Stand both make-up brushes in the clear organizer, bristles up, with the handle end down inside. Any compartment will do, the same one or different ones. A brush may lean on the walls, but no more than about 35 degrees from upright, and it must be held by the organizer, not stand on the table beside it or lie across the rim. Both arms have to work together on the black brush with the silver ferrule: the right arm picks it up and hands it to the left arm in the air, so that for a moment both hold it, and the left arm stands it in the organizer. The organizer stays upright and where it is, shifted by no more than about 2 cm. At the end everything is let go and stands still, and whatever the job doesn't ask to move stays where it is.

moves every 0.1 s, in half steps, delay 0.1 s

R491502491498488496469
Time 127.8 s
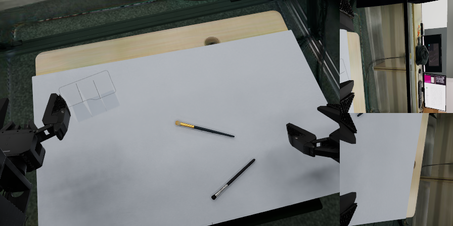C566 R577659322463560571588499547083e603644203 L431625321490528596599500510083e443652199

R483504484499476490469
R475508471497462486472
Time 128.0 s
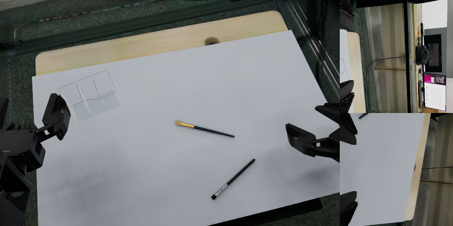C566 R575659321460560569586497552075e606642203 L431625321490528596599500510083e443652199

R465512463494452481483
R466512461494448479495
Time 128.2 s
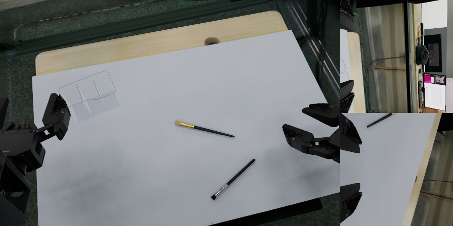C566 R572659318453563562576493564054e613637203 L431625321490528596599500510083e443652199

R464512460494446479500
R466514459494446477500
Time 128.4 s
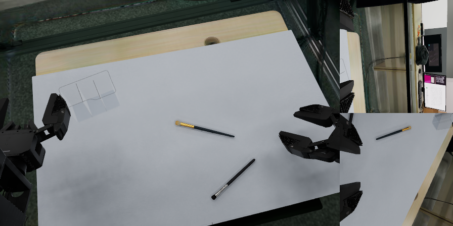C566 R568660314447568551562489578052e622631206 L431625321490528596599500510083e443652199

R466512459494446477500
R466512461494446479500
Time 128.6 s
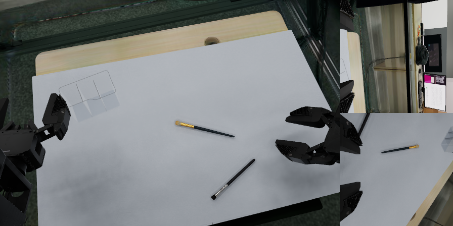C566 R564660310444573539544487589052e629625210 L431625321490528596599500510083e443652199

R465512463496446480500
R465512463496446480500
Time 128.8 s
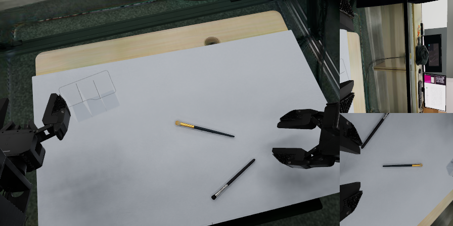C566 R560661305443578526524486596052e635618217 L431625321490528596599500510083e443652199

R465508463496446480500
R465508465496446478500
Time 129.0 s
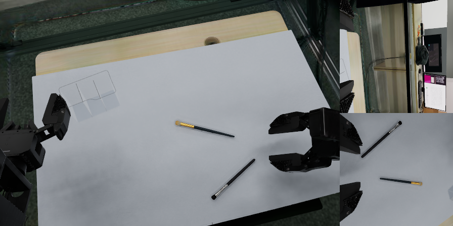C566 R556662301445583513503486599052e639612225 L431625321490528596599500510083e443652199

R463508462496446480500e520412610
R465508463496446480500
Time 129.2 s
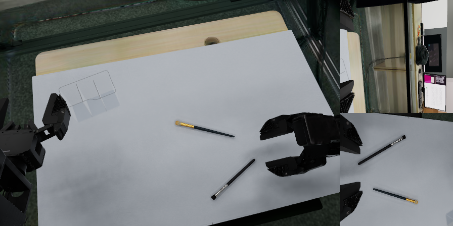C566 R552663297450587502483488598052e641604235 L431625321490528596599500510083e443652199

R471508467496450480500
R484506480497468486500
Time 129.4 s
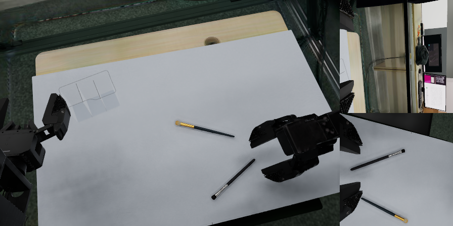C566 R549664293457590492464492593052e641597245 L431625321490528596599500510083e443652199

R476504480499468490500
R470504475497462488500
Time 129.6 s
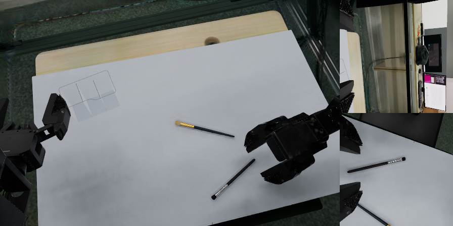C566 R548664291463592486453495588052e639599250 L431625321490528596599500510083e443652199

R472502477497466490500
R477502486499476492500
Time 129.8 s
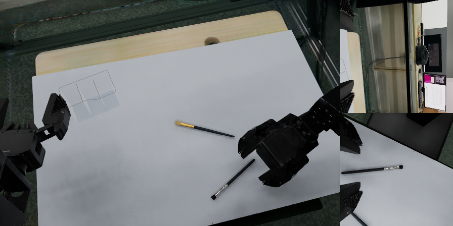C566 R545665288470593480441498581052e635605254 L431625321490528596599500510083e443652199

R490500495500488496500
R494500497
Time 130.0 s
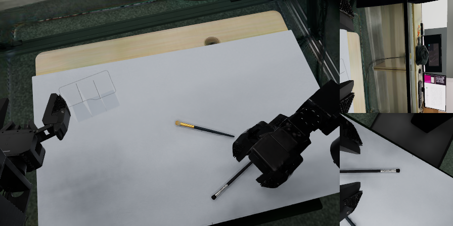C566 R543665287474594478436500577052e633608257 L431625321490528596599500510083e443652199

hold
hold
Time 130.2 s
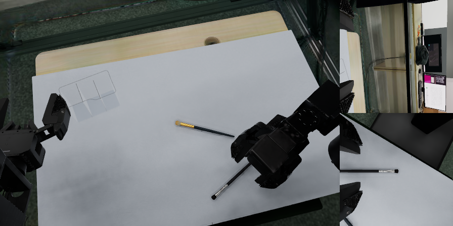C566 R543665287474594478435500576052e632609257 L431625321490528596599500510083e443652199

hold
R494522501500502500491
R488544501500502500491
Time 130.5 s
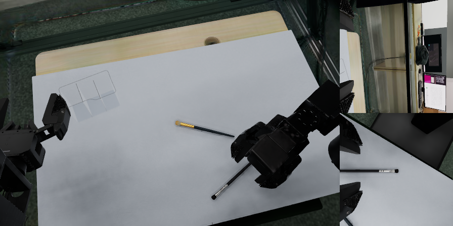C566 R543666287474594478435499576051e632609257 L431625321490528596599500510083e443652199

R485558493498500500493
R485558491
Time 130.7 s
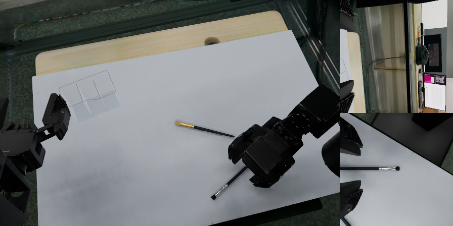C566 R542670288474594479436499576045e631611257 L431625321490528596599500510083e443652199

R491538493
R497524494
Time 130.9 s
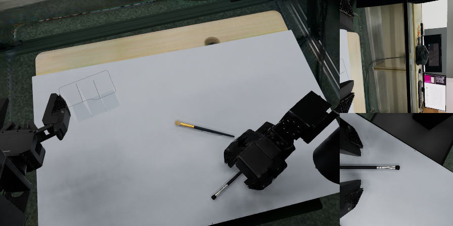C566 R540675287474594478435500576044e630614257 L431625321490528596599500510083e443652199

R498522498e500498504
R498516496498500500460e500496504
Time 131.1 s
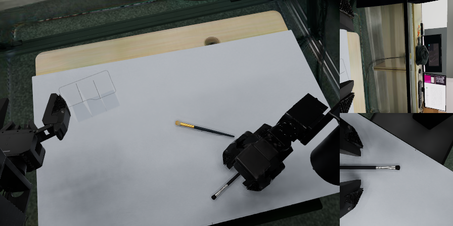C566 R540678287474594478435499576044e629614256 L431625321490528596599500510083e443652199

R502506498498500500460
R500500502500500500465
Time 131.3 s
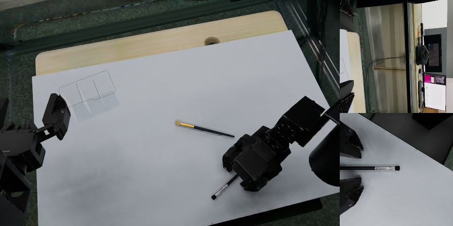C566 R540679286474594478435500576026e629614257 L431625321490528596599500510083e443652199

R500504502502502498484
R502506502500502498495
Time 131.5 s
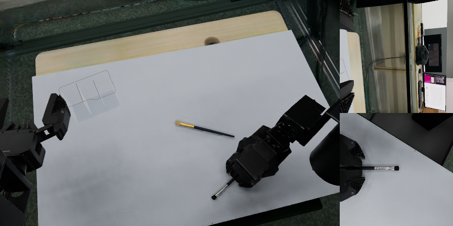C566 R540678286474594478435500576006e629614257 L431625321490528596599500510083e443652199

R502506502500500500495
R502506502500500500495
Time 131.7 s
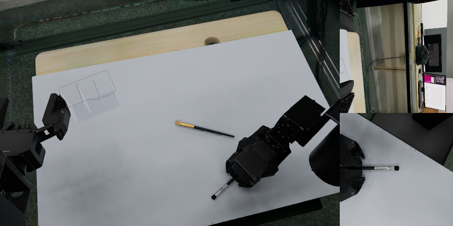C566 R540678286474594478435500576006e629614257 L431625321490528596599500510083e443652199

R502488502
R502468500
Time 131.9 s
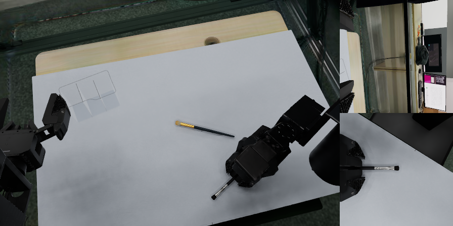C566 R540678286474594478435500576006e629613257 L431625321490528596599500510083e443652199

R500458502
R498460502
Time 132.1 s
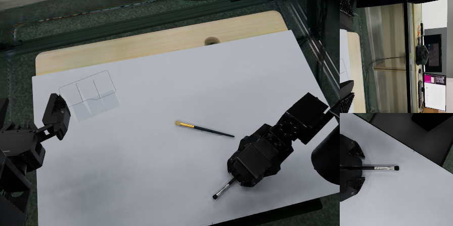C566 R540675286474594477435501576006e630613258 L431625321490528596599500510083e443652199

R498476502
R498490502
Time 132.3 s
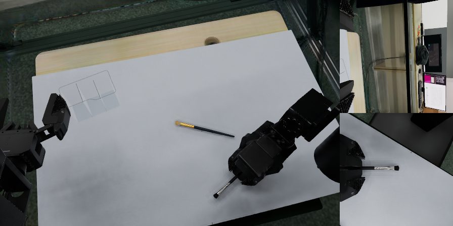C566 R540672286474594477435500576006e630612258 L431625321490528596599500510083e443652199

hold
hold
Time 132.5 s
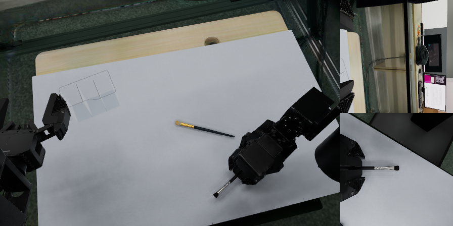C566 R540671287474594478435500576006e630612258 L431625321490528596599500510083e443652199

hold
R485474511495508508495 L520500496501510494460
R470450519492516517495 L541500492501520486460
